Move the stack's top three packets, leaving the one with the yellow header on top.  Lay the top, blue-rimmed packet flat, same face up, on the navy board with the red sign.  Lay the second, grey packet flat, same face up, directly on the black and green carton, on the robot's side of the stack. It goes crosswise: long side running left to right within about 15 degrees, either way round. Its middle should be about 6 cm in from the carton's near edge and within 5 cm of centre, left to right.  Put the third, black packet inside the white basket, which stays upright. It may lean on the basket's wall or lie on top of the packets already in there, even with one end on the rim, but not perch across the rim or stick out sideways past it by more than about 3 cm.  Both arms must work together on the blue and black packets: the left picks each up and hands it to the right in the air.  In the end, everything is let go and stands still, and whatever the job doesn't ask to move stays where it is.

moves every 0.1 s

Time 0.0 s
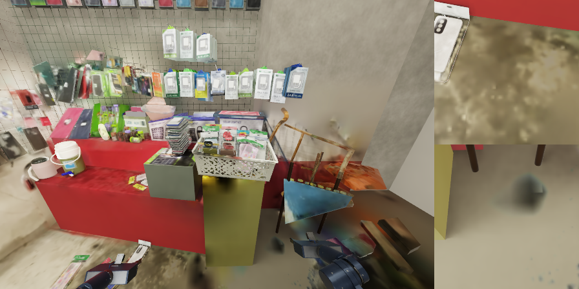C522 R607681373502566575600500497092e612643247 L398697360499568573600499501092e392646233 E500521

L497499499e497500498
L492496498503501498500e487498493
L482491496506502497500e475496485
L474484493507503497500e465492480
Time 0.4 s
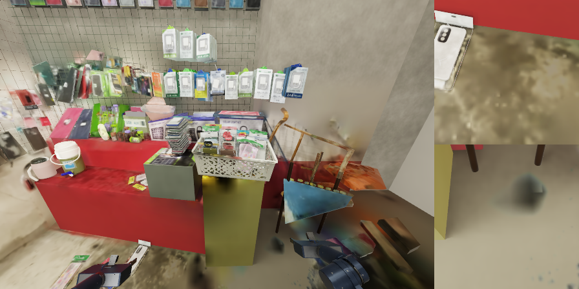C522 R607681373502566575600500497092e612643247 L391694359502563577600497500092e385644229 E500521

L470475492510504497500e456486476
L470463492512505496500e449480473
L475451492514507494500e445472474
L484439492515510493500e443465476
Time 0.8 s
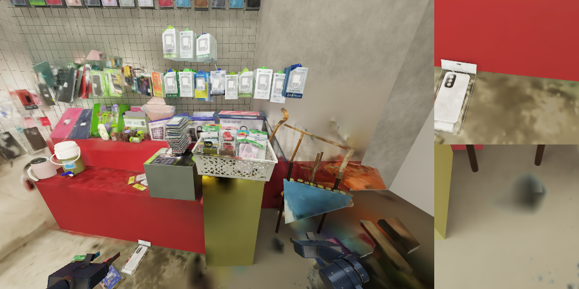C522 R607681373502566575600500497092e612643247 L378675356514546588599491489092e363634219 E500521

L496429492515512493500e444458482
L509423493516513491500e447453488
L522422492515515490500e451450496
L533424490513516489500e457450503
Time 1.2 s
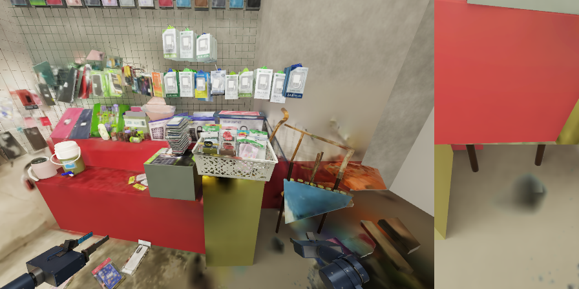C522 R607681373502566575600500497092e612643247 L383640353537521591593482467092e341615215 E500521

L539429488511516489500e465453509
L540436487508514486500e471456513
L539447487506513487500e477462516
L534459488503510489500e484470516
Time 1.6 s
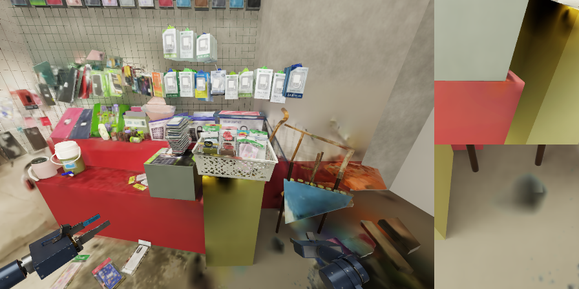C522 R607681373502566575600500497092e612643247 L399613348556501583580472446091e330598220 E500521

L526472491502508492500e489478513
L515485494500505494500e494488509
L506496497e498495503
L502501499
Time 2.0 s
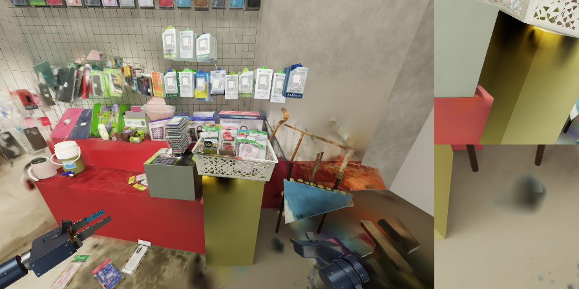C522 R607681373502566575600500497092e612643247 L404607346561496579575469441091e327592223 E500521

L502501500
L502501500
L501502499
L501501499
hold
L501501501500500502500e500499501
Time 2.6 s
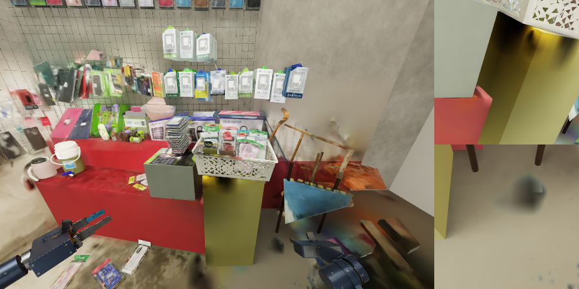C522 R607681373502566575600500497092e612643247 L404607346561496579575468441091e327592223 E500521

L501502503500501506500e498495504
L502502506501502511500e496489509
L503502509502503517500e494483514
L504502511502504521500e493478518
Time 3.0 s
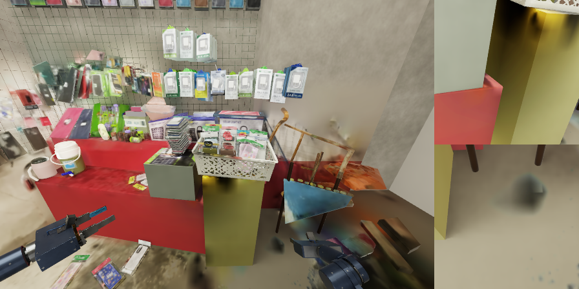C522 R607681373502566575600500497092e612643247 L405607348563504578576480439091e326588227 E500521

L505500513503504525500e494475522
L506497515504505527500e495472526
L509494517505506529500e497469530
L512489519507506532500e500469534
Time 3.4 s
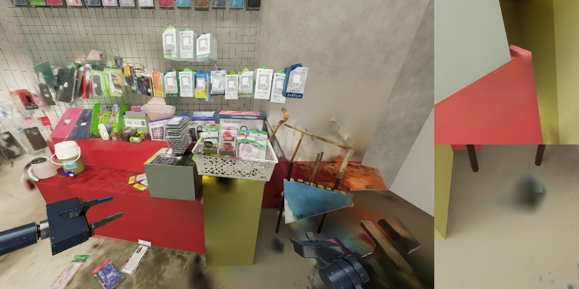C522 R607681373502566575600500497092e612643247 L409605355562527574571522432092e324574240 E500521

L516483520508506532500e503469537
L520475520512507532500e507468539
L527470517512508531500e511470541
L533462515514508530500e515472542
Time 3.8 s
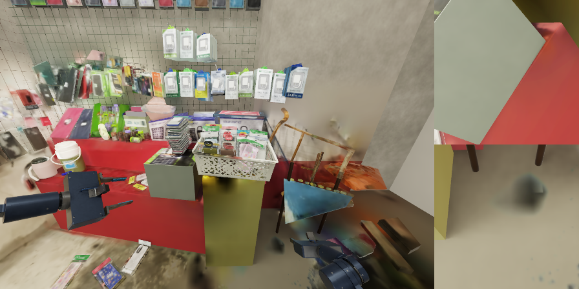C522 R607681373502566575600500497092e612643247 L417595363554540574547559434092e327562254 E500521

L541461509514508526500e519475543
L545456504515508524500e522478542
L548455498516508521500e525481541
L550455492515508518500e528484539
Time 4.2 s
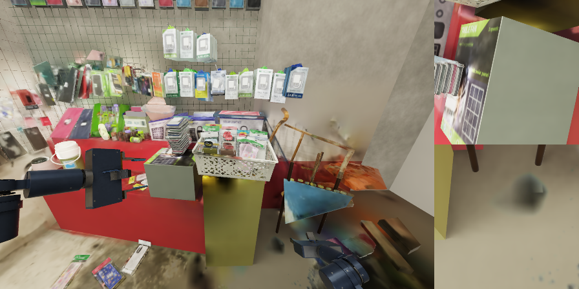C522 R607681373502566575600500497092e612643247 L438573364548539579511586450092e338551274 E500521

L551455486514507515500e530487538
L548458480513507511500e531491535
L544461477512507509500e530494531
L539466475510506507500e531496529
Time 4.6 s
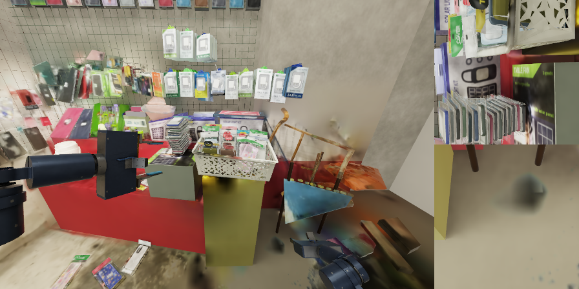C522 R607681373502566575600500497092e612643247 L458555355550530581493595469092e351547288 E500521

L533470474509505506500e529498525
L527474476507505504500e527500521
L522480479505504502500e522501517
L516486483504503502500e519501513
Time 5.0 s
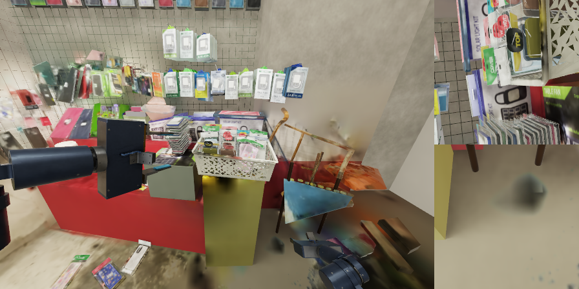C522 R607681373502566575600500497092e612643247 L468544346554525580487597479092e362547296 E500521

L510490487503502502500e513502509
L505495493e507501505
L502499497e502501501
hold
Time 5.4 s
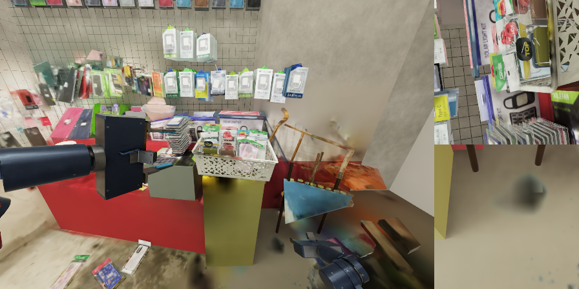C522 R607681373502566575600500497092e612643246 L470542343555524580486597481092e365547299 E500521

hold
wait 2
R502499500501500501500e503500498
R510495499503501503500e511500493
R520488498506502506500e523499486
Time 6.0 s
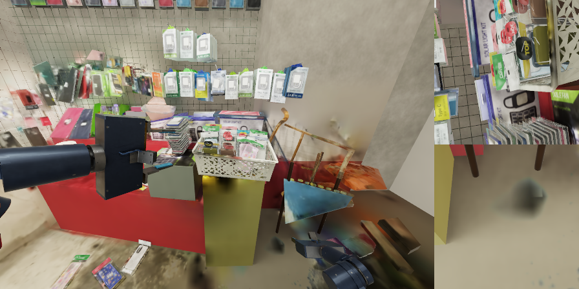C522 R610679373501564577600503497092e616642244 L470542343555524580486597481092e365547299 E500521

R528480496509501509500e533497479
R533470493512501510500e541493473
R534458490514501512500e549487468
R532446485515498513500e553480465
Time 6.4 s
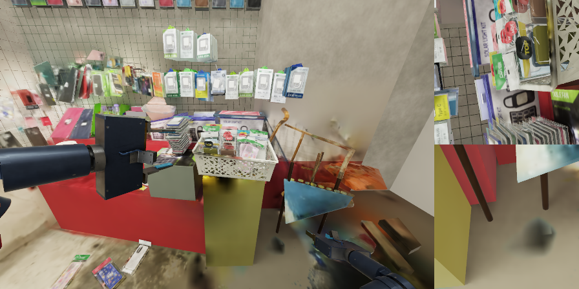C522 R624663369492546588598521498092e634638232 L470542343555524580486597481092e365547299 E500521

R526434481516496514500e555472463
R516425477516495516500e555464463
R504420473515492516500e552456466
R492417469513489517500e549449470
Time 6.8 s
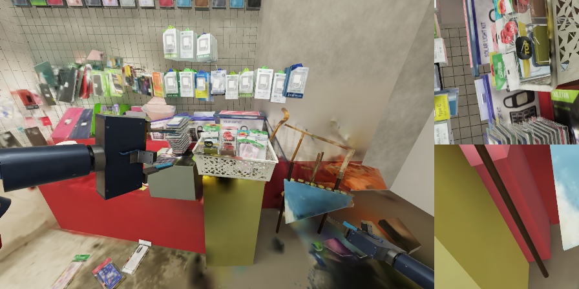C522 R628629359474519595589543516092e656622217 L470542343555524580486597481092e365547299 E500521

R483418467511488518500e544444476
R475422466509487518500e538442482
R469431467506487517500e531443488
R468441470504487514500e525446495
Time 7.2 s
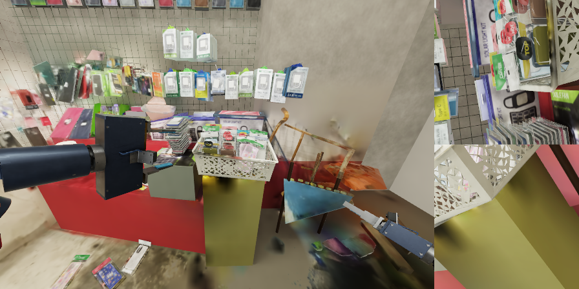C522 R616596345455497589570561538092e671599209 L470542343555524580486597481092e365547299 E500521

R469447472500488516500e520449498
R474461478500491512500e513459501
R482474485499494509500e508472502
R490485491499496505500e504483502
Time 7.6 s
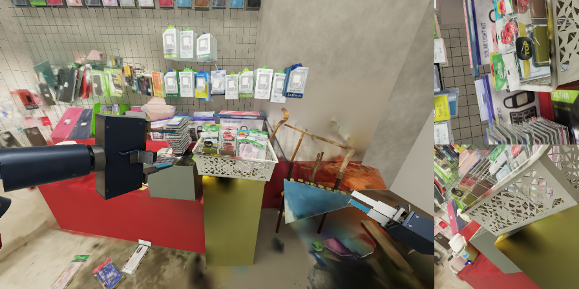C522 R606581337445488583553572545092e677583209 L470542343555524580486597481092e365547299 E500521

R496495497e502494501
hold
hold
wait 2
R500500501500500499500e501497501
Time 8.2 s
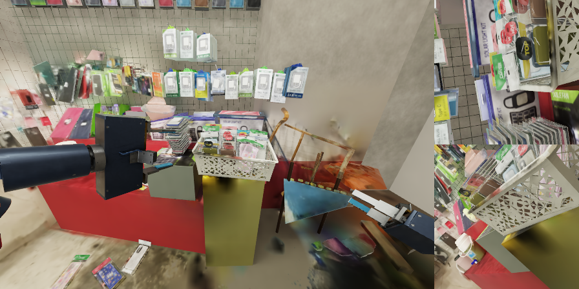C522 R606580336444488582552572546092e677581209 L470542343555524580486597481092e365547299 E500521

R502497502502500495500e502491502
R505492504504499490500e504482504
R506488506505499486500e505472506
R506484508506499481500e505464508
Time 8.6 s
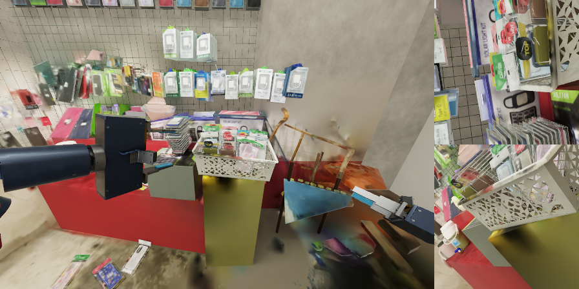C522 R608576338442493581562560550092e679572211 L470542343555524580486597481092e365547299 E500521

R505480510507498477500e504457510
R503476510509497473500e501450511
R500472511510497470500e497445512
R496470511510496468500e491440513
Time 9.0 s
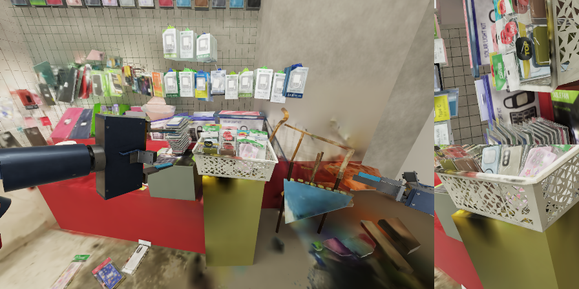C522 R609565343439508579578523558092e678550216 L470542343555524580486597481092e365547299 E500521

R491473511509496467500e484438513
R488462511512496464500e478437511
R483464512511495464500e472438512
R478465511512495464500e466440511
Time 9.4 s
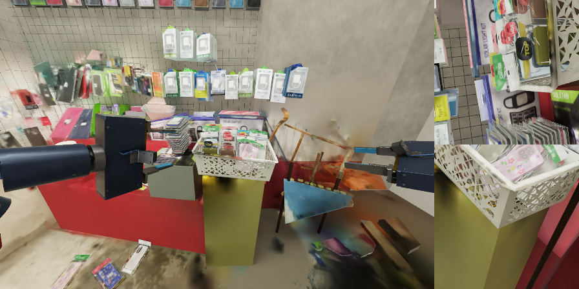C522 R604551348443526578575479563092e671527221 L470542343555524580486597481092e365547299 E500521

R473467510512496464500e460443509
R469467510512496465500e455448508
R465469509512496466500e451453507
R463470507512496468500e449459505
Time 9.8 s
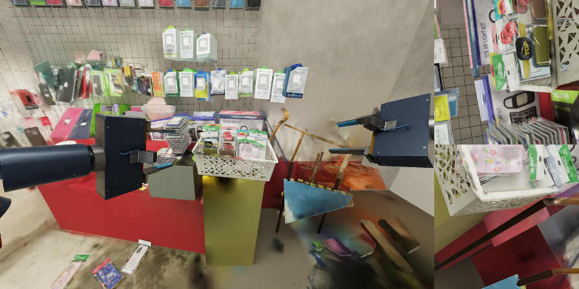C522 R591537352456540580549435559092e652504225 L470542343555524580486597481092e365547299 E500521

R461473506512496470500e448465504
R460475505511497472500e449472503
R460479503510497475500e453478502
R462483502510496478500e457483501
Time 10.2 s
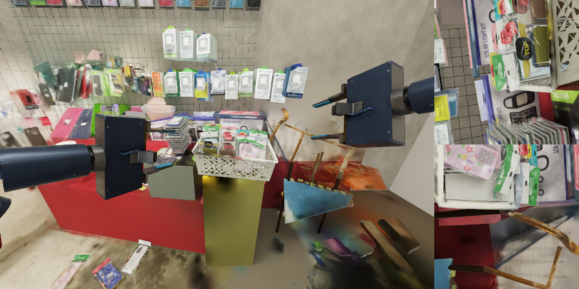C522 R572525355470542586510412547092e629491226 L470542343555524580486597481092e365547299 E500521

R465486501509497482500e462488499
R471489500507498487500e469492499
R479492500505498490500e478495499
R488496500503499494500e487497500
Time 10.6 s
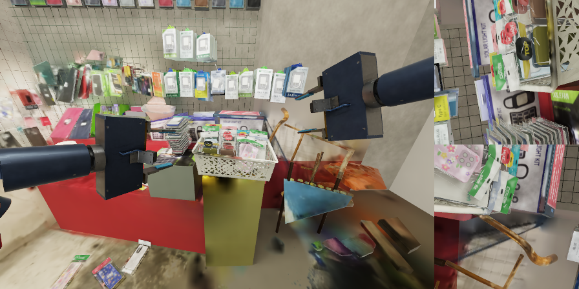C522 R562521355475540588492408539092e618487227 L470542343555524580486597481092e365547299 E500521

R495499500e495499499
hold
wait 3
B505502500
B509504500
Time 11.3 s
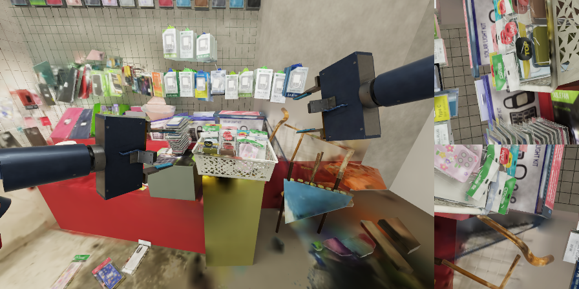C522 R561521355476539589491408538092e616487227 L470542343555524580486597481092e365547299 E500521

B514505500
B517507500
B518507500
B519508500
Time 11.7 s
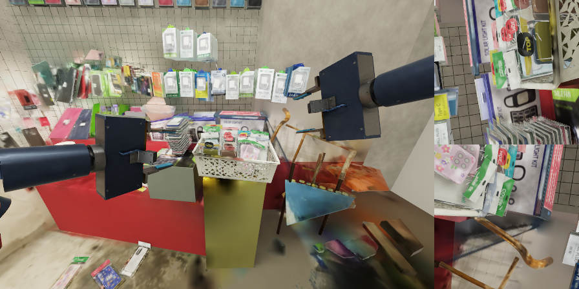C522 R558521359475539589491408538092e615486231 L468541346554524581486597481092e363547302 E500521

B519508500
B519508500
B519508500
B519508500
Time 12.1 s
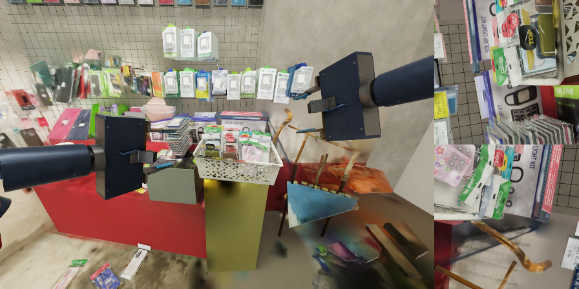C523 R559522358474539588490408538092e616488230 L468543344553524581486597481092e364549298 E500521

B519508500
B519508500
B518508500
B518508500
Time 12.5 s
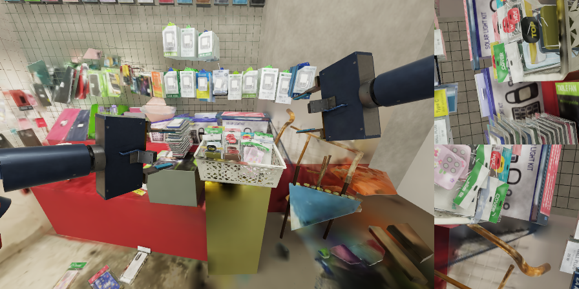C522 R559521361473539588490408538092e618487234 L469542346553524582486597481092e365547300 E500521

B518508500
B519507500
B519507500
B519507500
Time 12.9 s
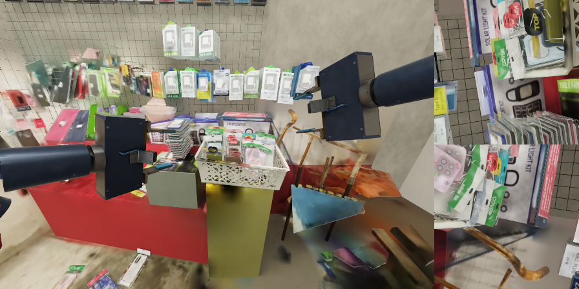C522 R560522359475539589491408538092e616488230 L469543346554524581486597481092e364548301 E500521

B519508500
B519508500
B519508500
B519508500
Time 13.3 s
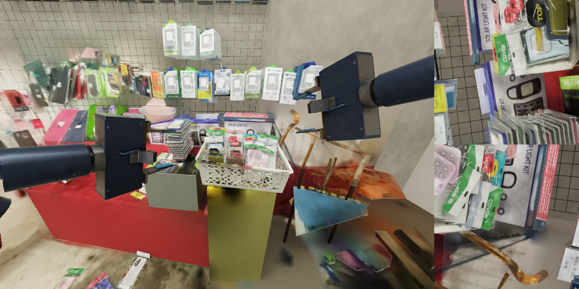C522 R559521357475539588491408538092e616486229 L469541344554524581486597481092e364547299 E500521

B518508500
B518508500
B518508500
B519508500
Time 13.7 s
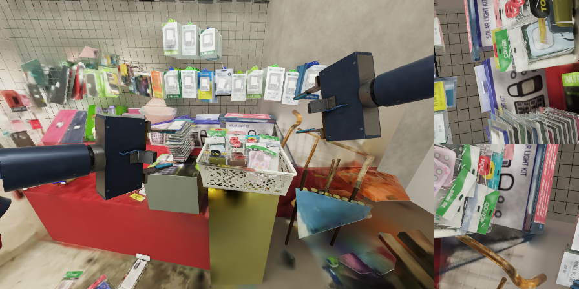C522 R559520361475539589491408538092e615486233 L468541348554524581486597481092e364546303 E500521

B519508500
B519508499
B519508500
B519508500
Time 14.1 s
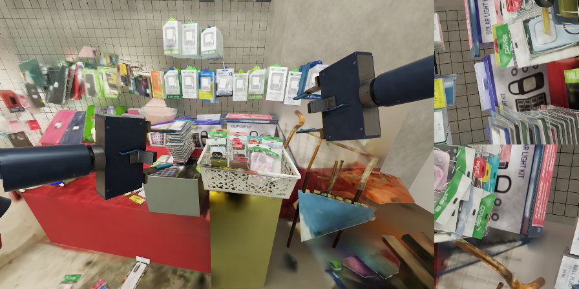C522 R559519360475539588491408538092e615485232 L468540347554524581486597481092e364545302 E500521

B519508500
B519508500
B519508500
B518507500
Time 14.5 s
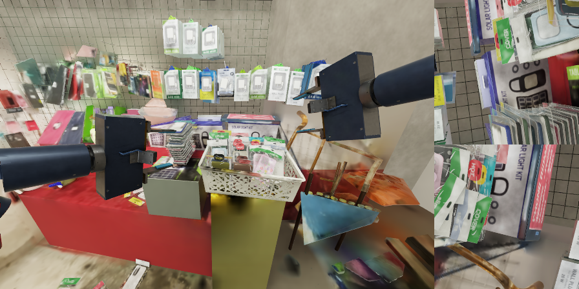C522 R557523362475539588491408538092e614489234 L467544348554524581486597481092e362549303 E500521

B518507500
B518507500
B519508500
B519508500
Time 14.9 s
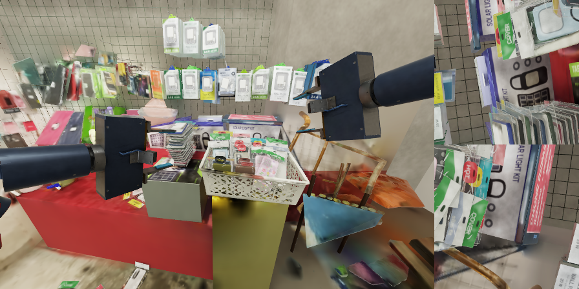C522 R562519358475539588491408538092e619485230 L472540345554524581486597481092e367545300 E500521

B519508500
B519508500
B519508500
B519508500
